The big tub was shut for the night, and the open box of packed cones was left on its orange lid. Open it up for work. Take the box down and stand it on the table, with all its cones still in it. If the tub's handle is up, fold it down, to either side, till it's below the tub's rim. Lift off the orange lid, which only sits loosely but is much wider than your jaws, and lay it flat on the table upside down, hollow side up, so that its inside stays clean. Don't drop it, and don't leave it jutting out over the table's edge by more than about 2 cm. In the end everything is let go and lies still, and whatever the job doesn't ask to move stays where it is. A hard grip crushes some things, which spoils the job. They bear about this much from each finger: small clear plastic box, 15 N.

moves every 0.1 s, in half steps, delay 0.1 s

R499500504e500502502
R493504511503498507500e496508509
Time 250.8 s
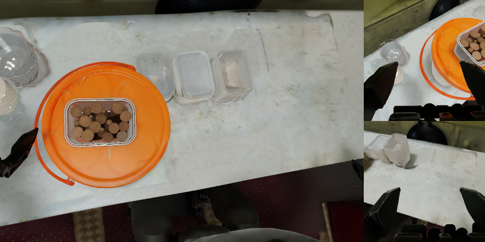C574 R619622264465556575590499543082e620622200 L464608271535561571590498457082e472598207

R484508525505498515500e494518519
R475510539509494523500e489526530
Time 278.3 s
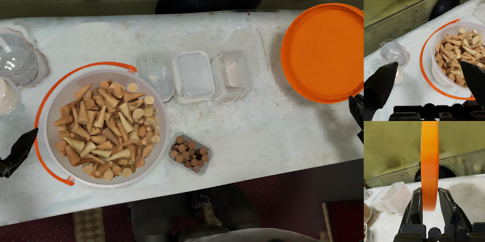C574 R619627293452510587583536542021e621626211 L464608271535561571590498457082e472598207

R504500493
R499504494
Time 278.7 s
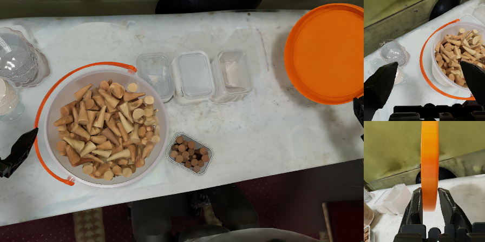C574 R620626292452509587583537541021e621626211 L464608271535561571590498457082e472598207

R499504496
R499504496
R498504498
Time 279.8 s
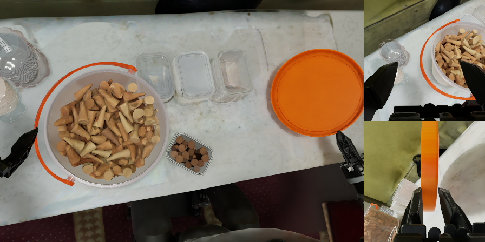C574 R624654270467511594540591504021e610630199 L464608271535561571590498457082e472598207

R494560392486542591490e450502458
R496522446496522546490e476500480
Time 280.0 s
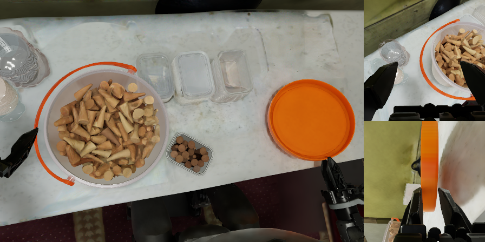C574 R623661259479508597509599493021e605630195 L464608271535561571590498457082e472598207

R498504483500506516490
R495502493501502506490
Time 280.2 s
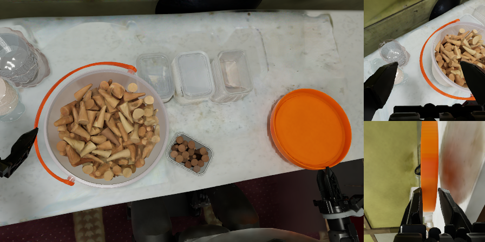C574 R624661257481507598503600494021e604630194 L464608271535561571590498457082e472598207

R495504493
R495502495
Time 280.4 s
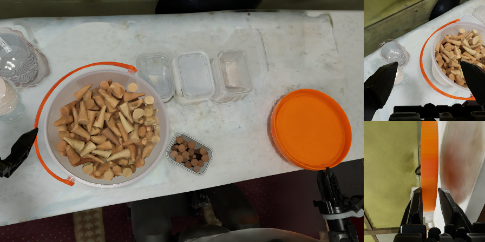C574 R623661257482506598502600494021e604630194 L464608271535561571590498457082e472598207

R497502495
R497502495
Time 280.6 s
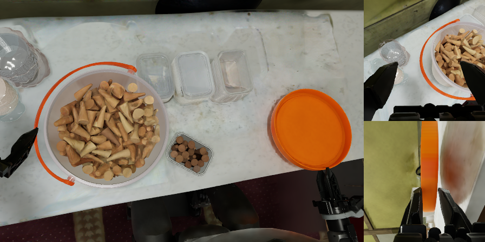C574 R623661257482506598502600494021e604630194 L464608271535561571590498457082e472598207

R497502497
hold
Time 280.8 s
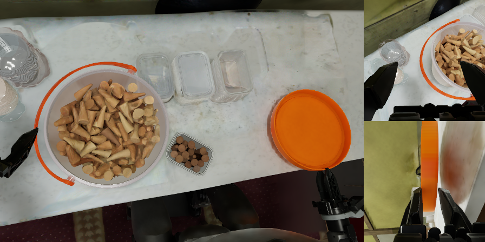C574 R623662257482506598501600494021e603630194 L464608271535561571590498457082e472598207

hold
hold
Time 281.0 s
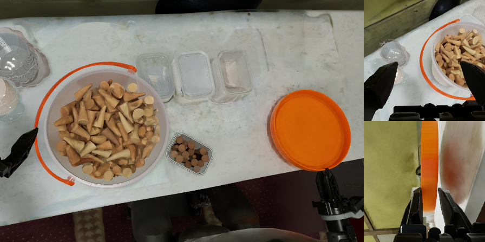C574 R623662257482506598501600494021e603630194 L464608271535561571590498457082e472598207

hold
R500508498
R500514498
R498522498
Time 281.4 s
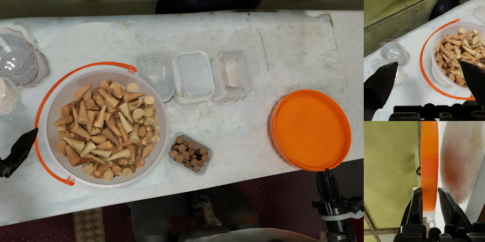C574 R623662256482505598500600495021e604631194 L464608271535561571590498457082e472598207

R498520500
R500520500
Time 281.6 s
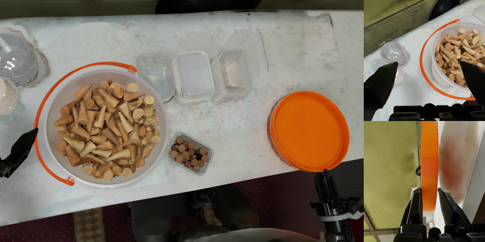C574 R623664256483505598500600495021e604631195 L464608271535561571590498457082e472598207

R500518502
R500518502
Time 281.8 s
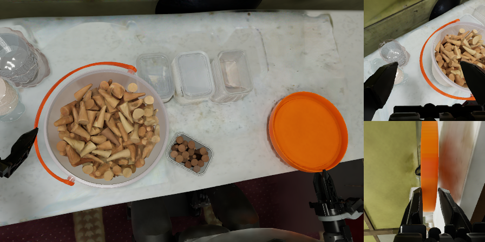C574 R623665256483505598500600495021e604631195 L464608271535561571590498457082e472598207

R498516500
R498516500
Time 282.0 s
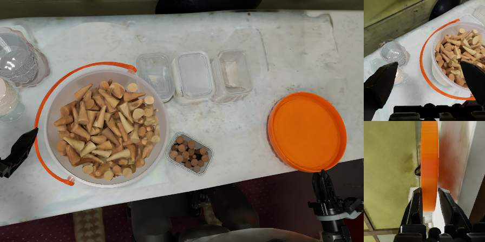C574 R623666256483505598500600495021e605631196 L464608271535561571590498457082e472598207

R498514500
R500512502
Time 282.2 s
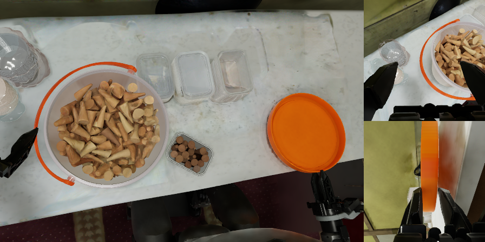C574 R623667256483505598500600495021e605631197 L464608271535561571590498457082e472598207

R500512502
R498514502
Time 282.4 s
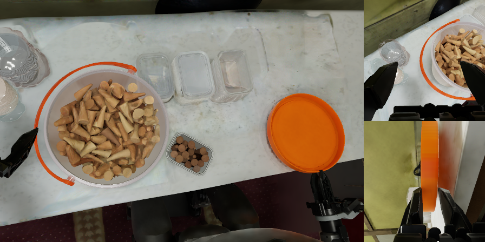C574 R623667256483505598500600495021e605631197 L464608271535561571590498457082e472598207

R498514502
R498514502
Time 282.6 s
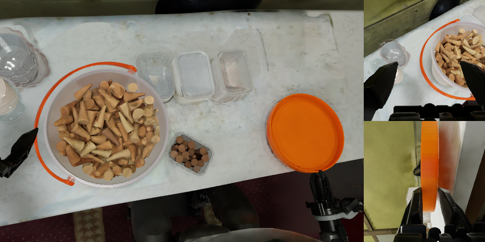C574 R623668256483505598500600495021e606632198 L464608271535561571590498457082e472598207

R498512502
R498514500
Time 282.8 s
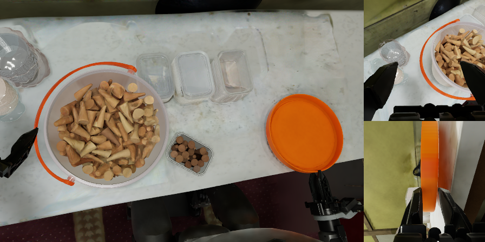C574 R623669256483505598500600495021e606632198 L464608271535561571590498457082e472598207

R498514500
R498512500
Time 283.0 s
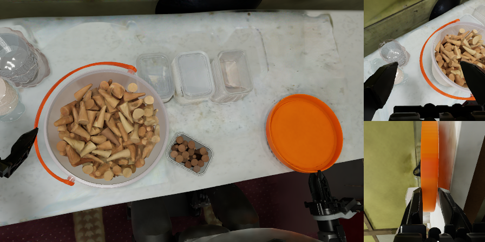C574 R623669256483504598500600496021e606632199 L464608271535561571590498457082e472598207

R498512500
R498510502494496499490
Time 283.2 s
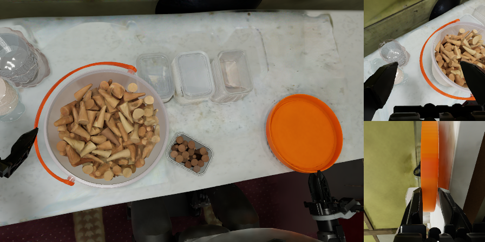C574 R623670256483504598500600496021e607632200 L464608271535561571590498457082e472598207

R498510502494496499490
R498508502494496499490
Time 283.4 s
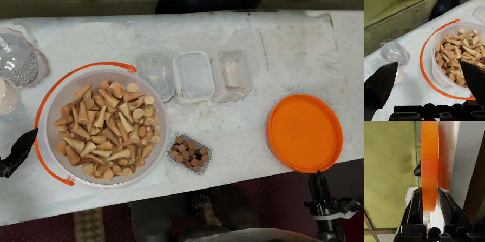C574 R624669256483504598500600496021e607632200 L464608271535561571590498457082e472598207

R496510501
R496510499
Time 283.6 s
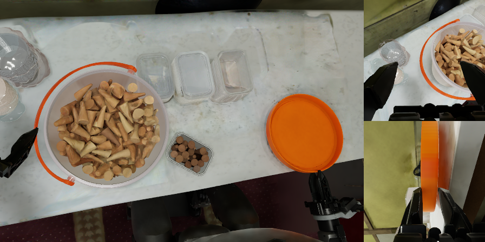C574 R624669256482504598501600496021e607632200 L464608271535561571590498457082e472598207

R496508499
R498506498
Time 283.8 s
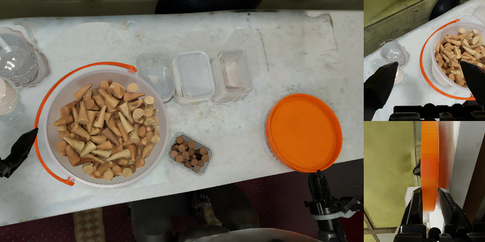C574 R623670256482505598501600495021e607632200 L464608271535561571590498457082e472598207

hold
hold
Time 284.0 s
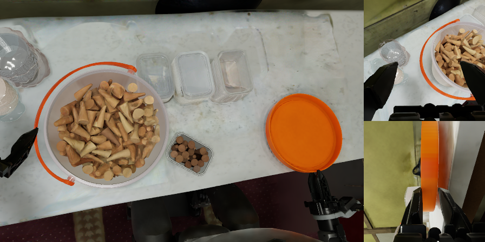C574 R623670256481505598501600495021e607632200 L464608271535561571590498457082e472598207

R498502500500500500540
R500502500500502500540
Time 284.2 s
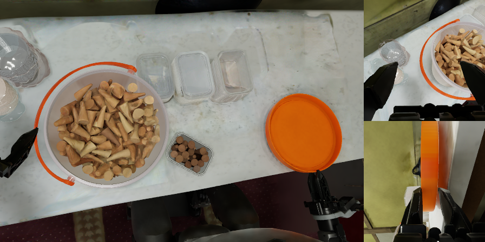C574 R623672255481509598501600492029e607632200 L464608271535561571590498457082e472598207

R502492502504502501540
R503490503506502499526
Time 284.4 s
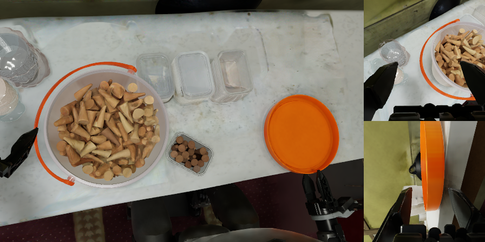C574 R622672255480509598501600491063e607632200 L464608271535561571590498457082e472598207

R505490503504502499512
R504494501
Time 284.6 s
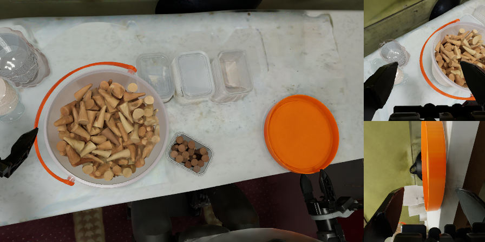C574 R623671256481507598501600493074e607632200 L464608271535561571590498457082e472598207

R504496501
hold
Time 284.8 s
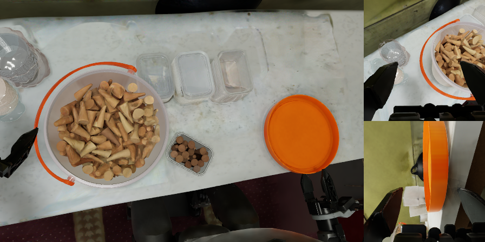C574 R623671256481507598501600493074e607632200 L464608271535561571590498457082e472598207

hold
R501494488
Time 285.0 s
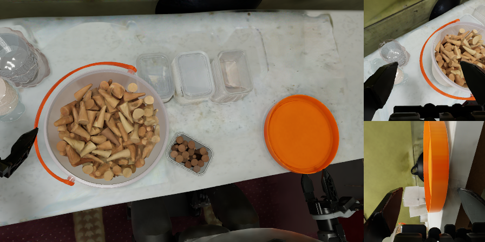C574 R623671256481507598501600493074e607632200 L464608271535561571590498457082e472598207

R502488480
R504482474
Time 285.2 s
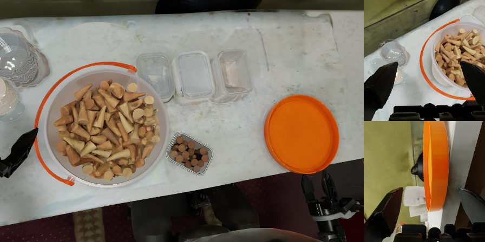C574 R623670254481508598501600493074e607631198 L464608271535561571590498457082e472598207

R505480477
R506480475
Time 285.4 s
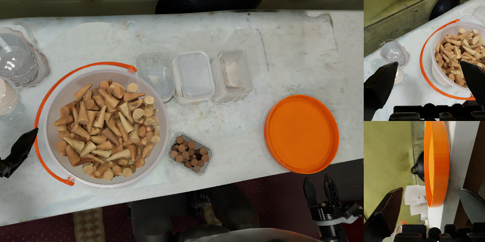C574 R624669251481508598501600492074e607630196 L464608271535561571590498457082e472598207

R504484482
R502488490
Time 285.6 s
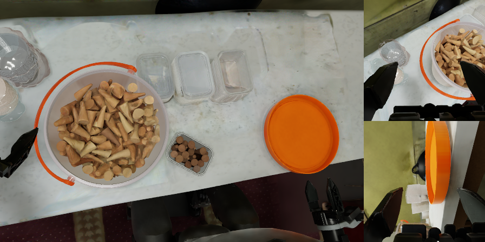C574 R624667249481508598501600492074e606630195 L464608271535561571590498457082e472598207

R502494498
hold
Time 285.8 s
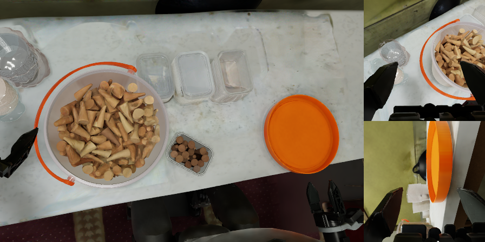C574 R624667249481507598501600493074e606629194 L464608271535561571590498457082e472598207

hold
hold
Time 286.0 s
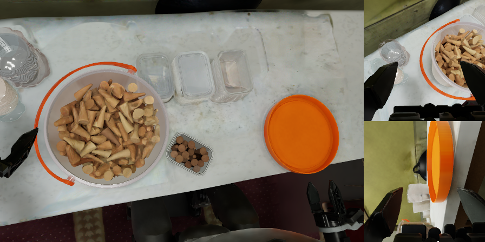C574 R624667249481507598501600493074e606629194 L464608271535561571590498457082e472598207

hold
hold
hold
